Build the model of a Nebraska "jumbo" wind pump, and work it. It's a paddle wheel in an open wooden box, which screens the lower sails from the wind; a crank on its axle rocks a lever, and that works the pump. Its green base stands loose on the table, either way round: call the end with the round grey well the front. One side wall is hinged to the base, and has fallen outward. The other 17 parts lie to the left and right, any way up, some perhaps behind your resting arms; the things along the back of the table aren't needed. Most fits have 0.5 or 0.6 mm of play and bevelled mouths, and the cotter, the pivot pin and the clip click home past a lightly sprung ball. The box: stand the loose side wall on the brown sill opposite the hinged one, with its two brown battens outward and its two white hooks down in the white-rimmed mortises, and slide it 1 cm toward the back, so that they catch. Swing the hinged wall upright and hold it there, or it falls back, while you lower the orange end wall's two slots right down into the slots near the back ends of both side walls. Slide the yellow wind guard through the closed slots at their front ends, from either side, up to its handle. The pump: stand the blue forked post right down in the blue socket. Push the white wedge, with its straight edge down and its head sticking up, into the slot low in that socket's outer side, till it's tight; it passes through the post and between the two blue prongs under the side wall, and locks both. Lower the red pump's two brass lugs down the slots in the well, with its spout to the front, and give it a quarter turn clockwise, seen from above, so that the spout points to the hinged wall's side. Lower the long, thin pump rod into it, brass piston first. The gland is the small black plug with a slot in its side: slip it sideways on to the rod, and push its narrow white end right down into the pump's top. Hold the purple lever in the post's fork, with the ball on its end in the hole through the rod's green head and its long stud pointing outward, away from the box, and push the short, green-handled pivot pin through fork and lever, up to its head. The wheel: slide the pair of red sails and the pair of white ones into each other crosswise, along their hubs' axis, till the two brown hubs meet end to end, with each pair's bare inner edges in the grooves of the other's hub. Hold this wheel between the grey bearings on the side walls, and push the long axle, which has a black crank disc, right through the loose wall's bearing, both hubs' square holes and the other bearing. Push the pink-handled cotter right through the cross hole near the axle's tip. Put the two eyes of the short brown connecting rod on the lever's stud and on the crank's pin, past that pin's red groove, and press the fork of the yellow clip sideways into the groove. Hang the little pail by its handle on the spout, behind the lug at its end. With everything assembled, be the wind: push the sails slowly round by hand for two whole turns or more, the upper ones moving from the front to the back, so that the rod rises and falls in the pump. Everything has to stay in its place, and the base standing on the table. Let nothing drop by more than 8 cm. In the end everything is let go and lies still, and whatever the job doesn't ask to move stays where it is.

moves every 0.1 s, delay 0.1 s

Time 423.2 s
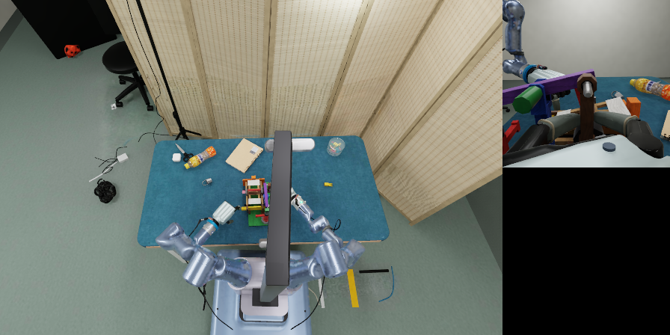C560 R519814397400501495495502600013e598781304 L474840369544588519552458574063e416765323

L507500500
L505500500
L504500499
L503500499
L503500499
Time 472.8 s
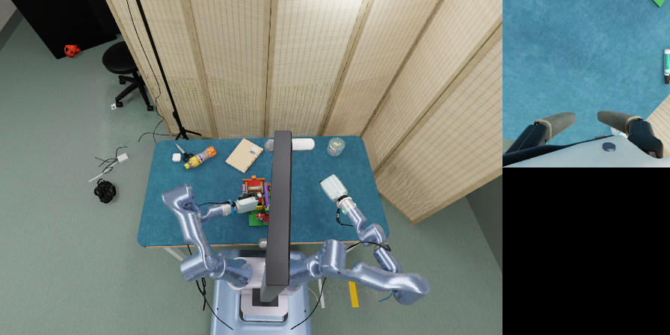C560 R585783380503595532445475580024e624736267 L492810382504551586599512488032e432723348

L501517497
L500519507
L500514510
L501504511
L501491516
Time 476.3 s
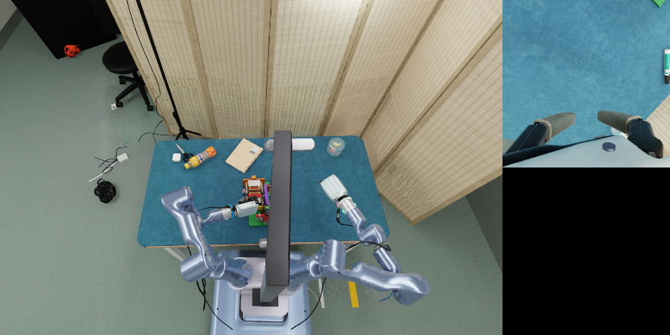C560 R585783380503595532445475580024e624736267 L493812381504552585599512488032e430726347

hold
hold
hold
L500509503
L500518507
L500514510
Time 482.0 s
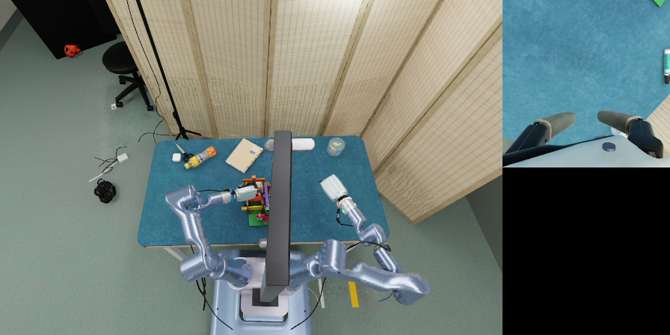C560 R585783380503595532445475580024e624736267 L491811403503553585599511489032e434726349

L501510517
L502499508
L501487500
L501476481
L501472466
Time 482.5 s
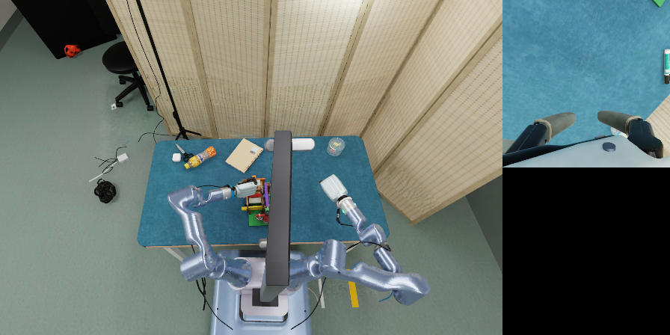C560 R585783380503595532445475580024e624736267 L491810405504552585599512489032e435727349

L502485463
L501497470
L500505470
L499507470
L500516473e488517497
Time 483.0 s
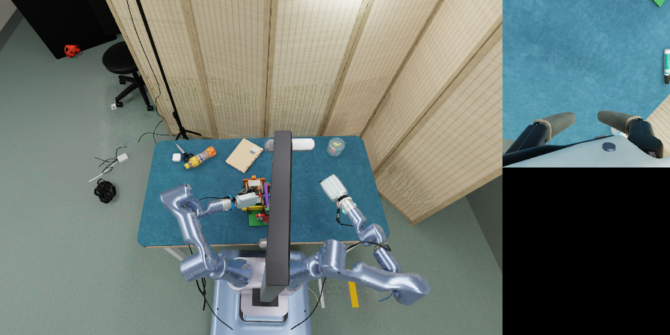C560 R585783380503595532445475580024e624736267 L493806387504551586599512488032e431721347

L500525475e489528498
L500520483
L500517496
L500519507
L500514510
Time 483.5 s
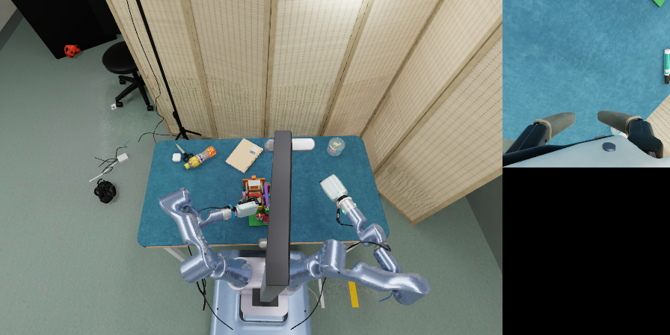C560 R585783380503595532445475580024e624736267 L492814382503552585599512489032e428728346

L502504511
L501491516
L502483519
L501483521
L500487520
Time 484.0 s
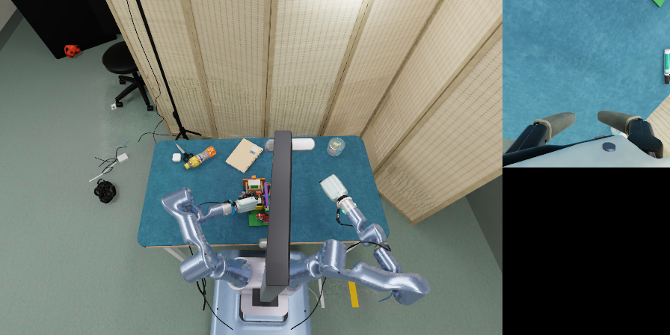C560 R585783380503595532445475580024e624736267 L492814388503553585599511489032e430728347

L500492519
L500493520
L500496520
L500498520
L501503519
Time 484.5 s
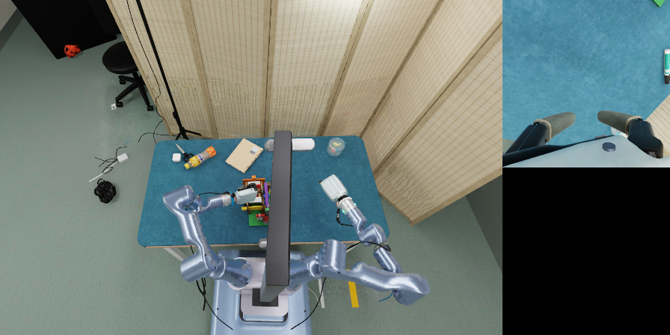C560 R585783380503595532445475580024e624736267 L491810398503553585599511489032e432725348

L502505518
L502508516
L502509515
L502498507
L501486501
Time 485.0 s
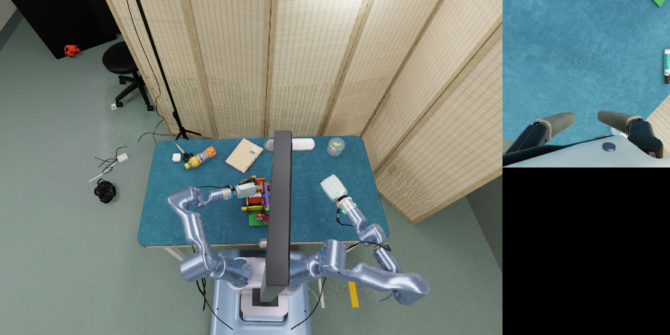C560 R585783380503595532445475580024e624736267 L491813406503552585599511489032e434728349

L501476482
L501472466
L501485462
L500497470
L499506472
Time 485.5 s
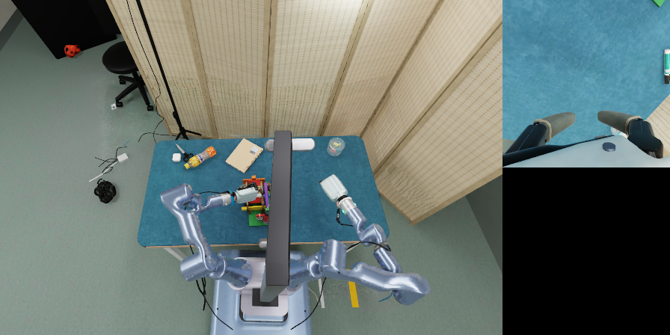C560 R585783380503595532445475580024e624736267 L492804394504551586599512488031e431719347

L500506475
L500504481
L500506487
L500509491
L500510492
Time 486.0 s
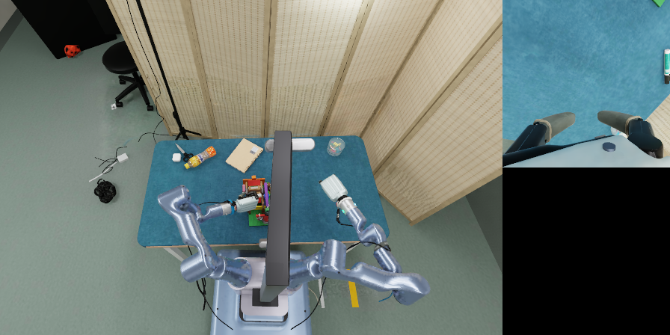C560 R585783380503595532445475580024e624736267 L492807385504552586599512488031e429721346

L501508493
L501507495
L501506495
L500506495
L500506495e495508498
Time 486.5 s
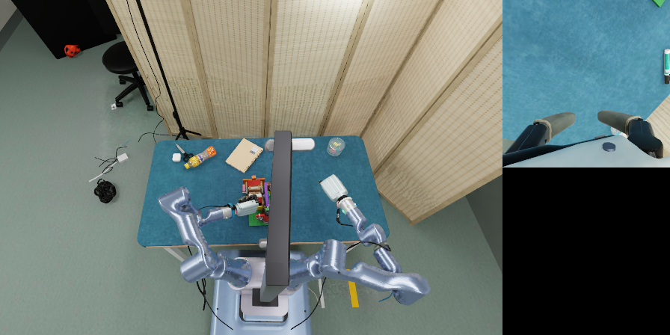C560 R585783380503595532445475580024e624736267 L493811382504552585599512488031e428725346

L500504497
L500502498
hold
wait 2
L501510503
L500519507
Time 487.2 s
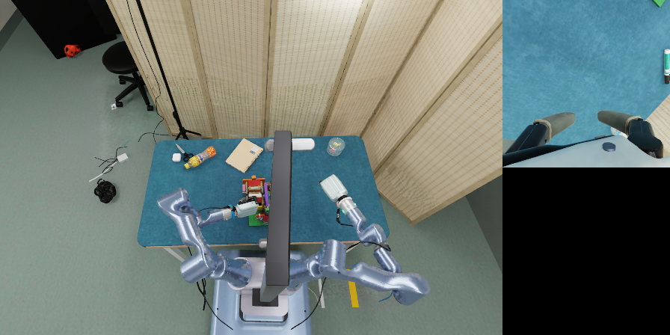C560 R585783380503595532445475580024e624736267 L493813381504552585599512489031e427727346

L500514511
L501504512
L501491516
L501483519
L500482522
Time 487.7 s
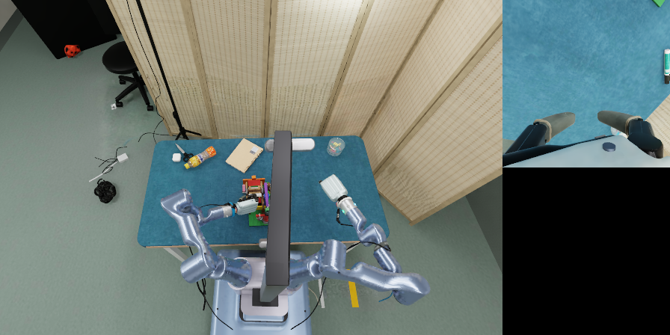C560 R585783380503595532445475580024e624736267 L492814387504553584599511489031e429729347

L499486521
L500491519
L500493520
L500497520
L500499521
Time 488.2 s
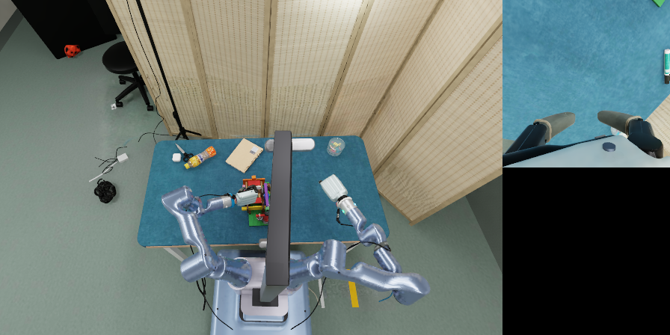C560 R585783380503595532445475580024e624736267 L492810396503553585599511489031e431726347

L501502519
L501504518
L501507517
L501508516
L501497508
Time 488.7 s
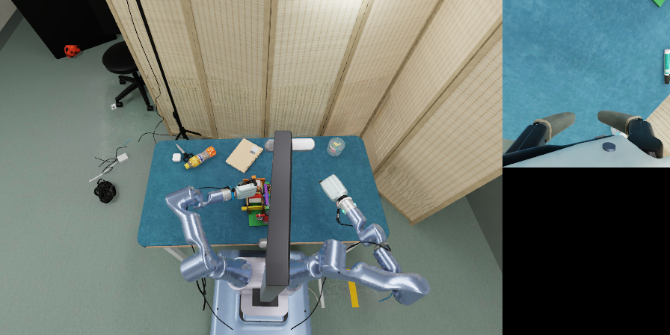C560 R585783380503595532445475580025e624736267 L491813406503552585599511489031e433727348

L501486501
L501476482
L501472466
L501484465
L500495477
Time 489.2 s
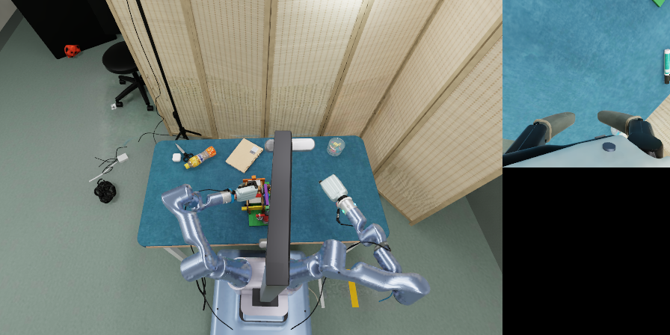C560 R585783380503595532445475580025e624736267 L492805397504552586599512488031e432721347

L498503483
L498502491
L499501493
L499501492
L500502491
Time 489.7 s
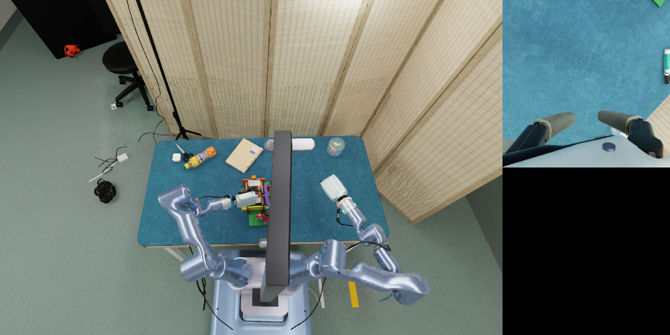C560 R585783380503595532445475580025e624736267 L493805390504552585599512488031e429720346

L499501493
L500501493
L500501493
L500501493
L499501495
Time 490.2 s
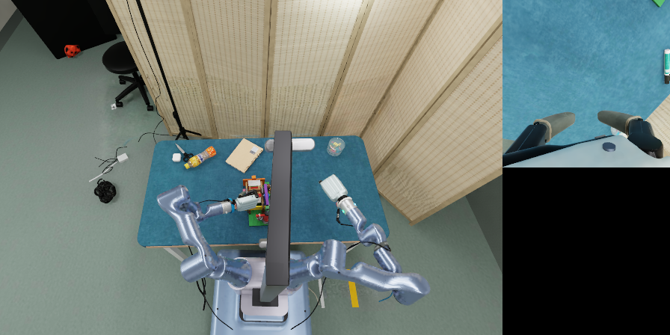C560 R585783380503595532445475580025e624736267 L493806386504552585599512488031e428721346

L499500498
hold
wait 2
L500512491
L501524482
L501527479
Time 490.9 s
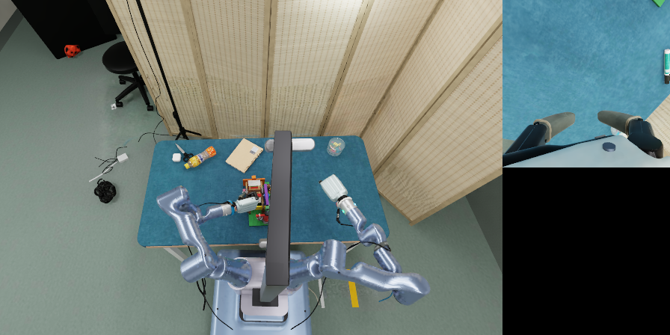C560 R585783380503595532445475580025e624736267 L493810382504551586599512488031e428724346

L500523494
L499522507
L499512512
L501502512
L501489516
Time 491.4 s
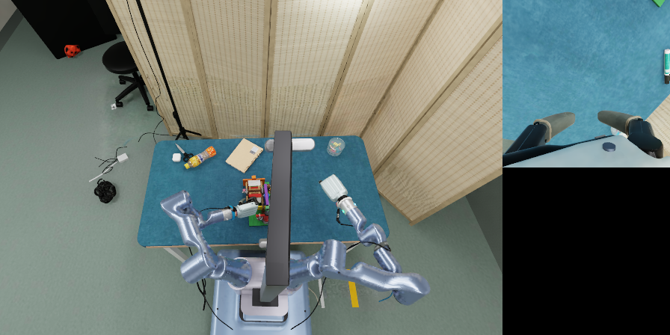C560 R585783380503595532445475580025e624736267 L492818383503553585599511489031e428732346

L501481519
L500481521
L500485520
L500490520
L500492521
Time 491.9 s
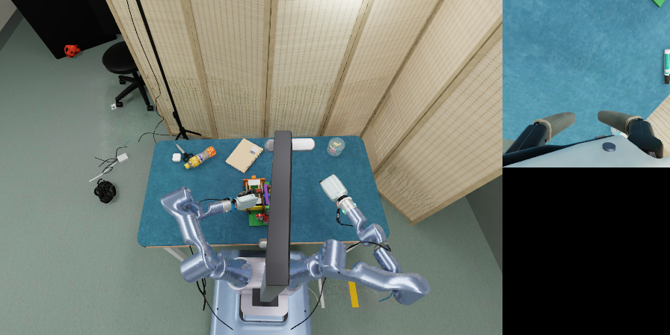C560 R585783380503595532445475580025e624736267 L492812391504553585599511489031e430726347

L500495522
L500497522
L500501521
L501504519
L501507518
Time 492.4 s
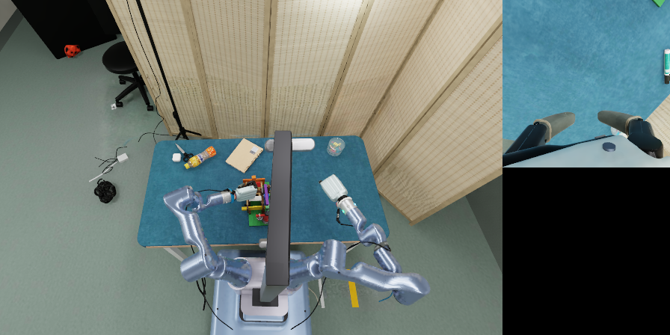C560 R585783380503595532445475580025e624736267 L491811401503553585599511489031e432726348

L502509517
L502499509
L501487501
L501476482
L500472466
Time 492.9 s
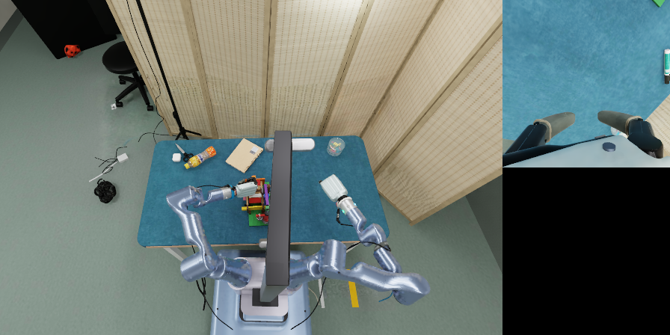C560 R585783380503595532445475580025e624736267 L492810405504552585599512489031e434727348

L501485463
L500497470
L499506471
L499506470
L500515473
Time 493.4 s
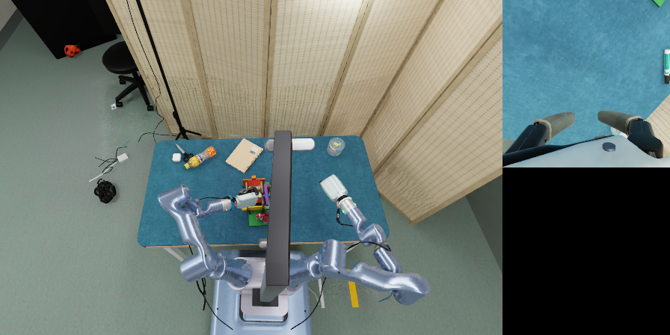C560 R585783380503595532445475580025e624736267 L493806387504551586599512488031e429722346

L500525476
L500520485e492521498
L500517497e496518498
L499519508
L500514510
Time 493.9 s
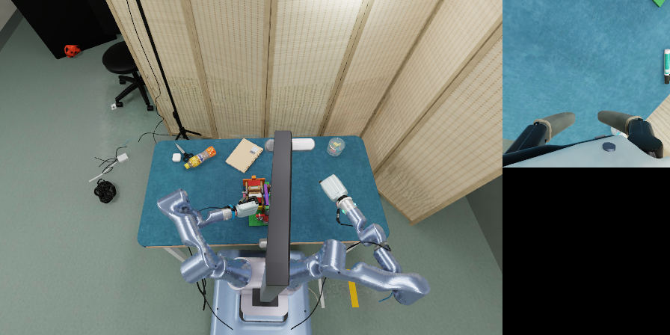C560 R585783380503595532445475580025e624736267 L492816382503552585599512489031e426728345

L501504511
L501491517
L501483520
L500482521
L500487520
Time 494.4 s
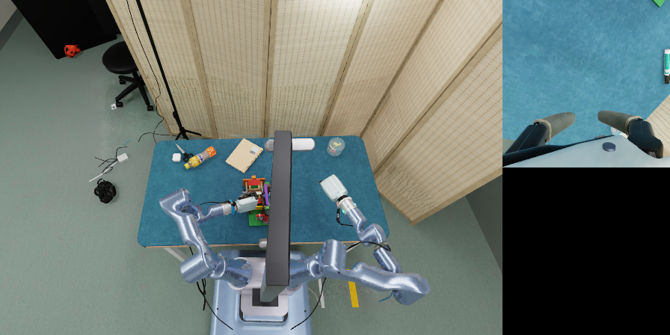C560 R585783380503595532445475580025e624736267 L492813389504553585599511489031e428728346

L500492520
L500494520
L500496520
L500498520
L501502519
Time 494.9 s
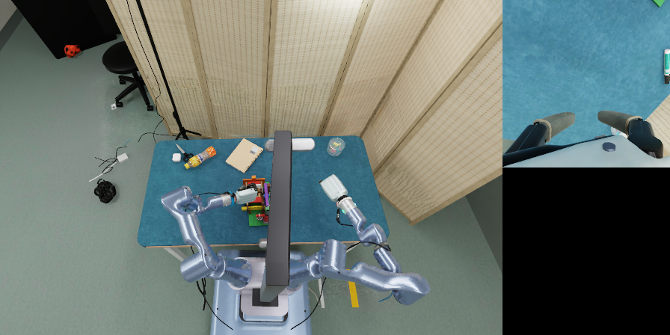C560 R585783380503595532445475580025e624736267 L492810398503553585599511489031e430726347

L501505519
L501507517
L501509516
L502498508
L501486501
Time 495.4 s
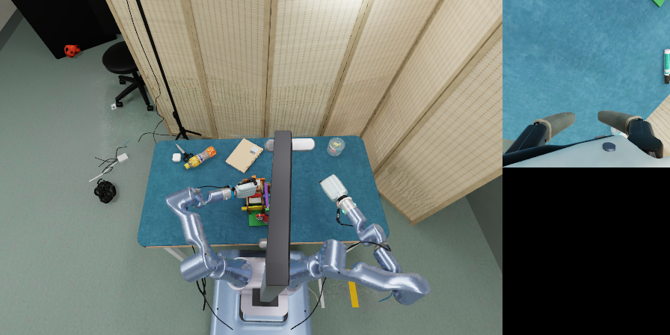C560 R585783380503595532445475580025e624736267 L491813406503553585599511489031e433729348

L501476482
L501472467
L501483470
L500494486
L499501492
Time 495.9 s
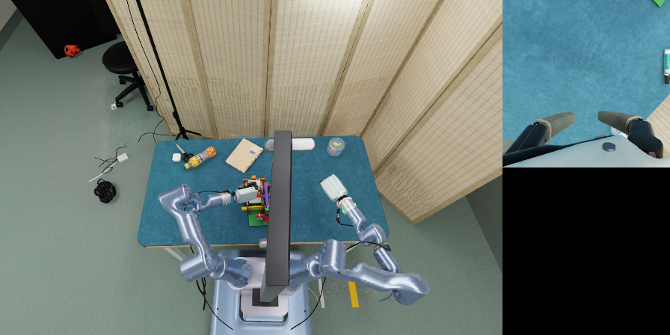C560 R585783380503595532445475580025e624736267 L492804396504552585599511488031e430720346

L499502493
L499501493
L499501494
L499501494
L499501496
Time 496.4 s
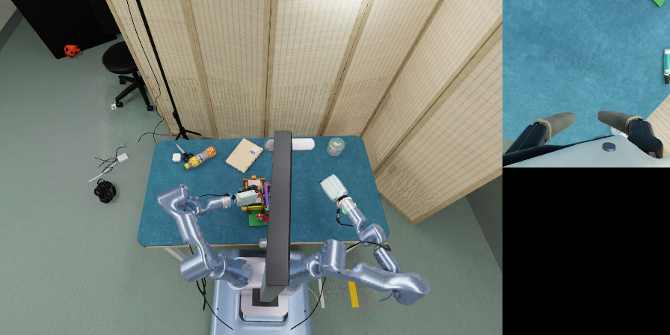C560 R585783380503595532445475580025e624736267 L492805392504552585599512488031e429720346

hold
hold
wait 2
L500502489
L501505476
L501517471
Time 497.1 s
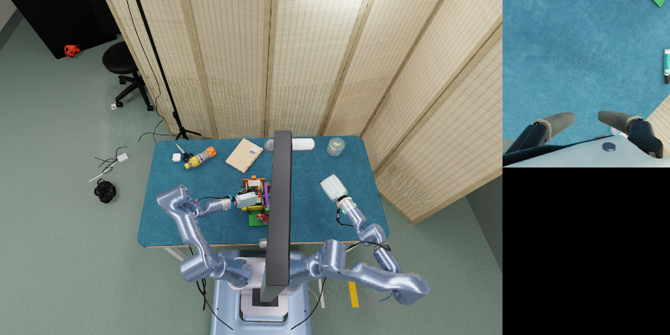C560 R585783380503595532445475580025e624736267 L492805389504551586599512489031e428721346

L500526474
L500519484
L501517497
L501519507
L501514509
